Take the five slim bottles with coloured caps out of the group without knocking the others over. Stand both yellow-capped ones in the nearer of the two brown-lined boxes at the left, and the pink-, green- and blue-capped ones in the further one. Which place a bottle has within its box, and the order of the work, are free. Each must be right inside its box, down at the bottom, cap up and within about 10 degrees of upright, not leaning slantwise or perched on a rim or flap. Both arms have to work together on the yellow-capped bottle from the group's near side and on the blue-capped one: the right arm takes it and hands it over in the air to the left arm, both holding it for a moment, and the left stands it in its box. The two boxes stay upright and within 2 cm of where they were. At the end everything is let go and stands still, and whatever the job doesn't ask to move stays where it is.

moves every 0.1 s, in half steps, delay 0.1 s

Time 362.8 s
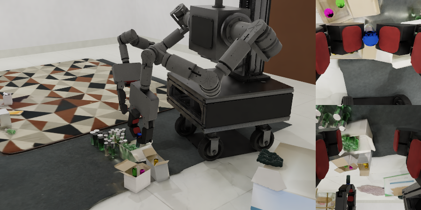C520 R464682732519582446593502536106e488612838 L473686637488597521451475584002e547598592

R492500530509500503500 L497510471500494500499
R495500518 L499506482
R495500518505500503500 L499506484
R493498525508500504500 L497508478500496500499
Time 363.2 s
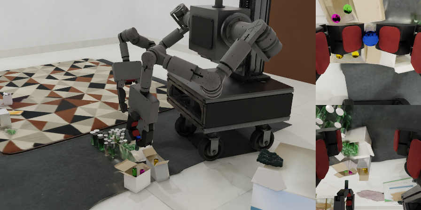C520 R463682737518585451593502536106e487610839 L472687632487597521448475582002e549599590

R492498530509500503500 L496510474500494500499
R492500528509500503500 L496510472500494500499
R492500528509500503500 L496510472500494500499
R492498530508500504500 L496510472500494500499
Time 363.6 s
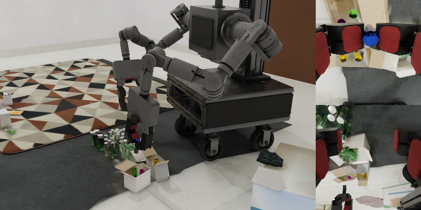C520 R462681742516588456593501537106e486609839 L471689627486597521445475580002e550599588

R492498530508500504500 L496510474
R493500519 L497506484500498500499
R493500519506500500500 L499506482500496500499
R493498525507500502500 L497508476500494500499
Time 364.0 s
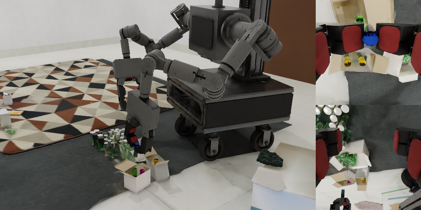C520 R461681747515590460593501537106e485607840 L471691623486597520443475578002e551599587

R494498527508500504500 L496510474501494497499
R494498529509498503500 L498510473501494497499
R492498530509498503500 L496508474
R492498528509500503500 L496508474500496500499
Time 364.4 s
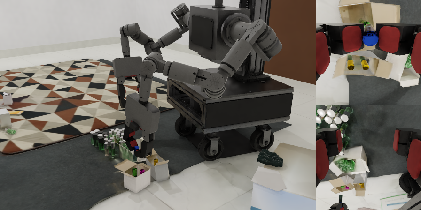C520 R461681752514593465592501538106e484606840 L470693617486597520439476576002e551598586

R493500525507500502500 L497508476500494500499
R493498519505500503500 L497506482
R495498518505500503500 L498502492
R495500518507500502500
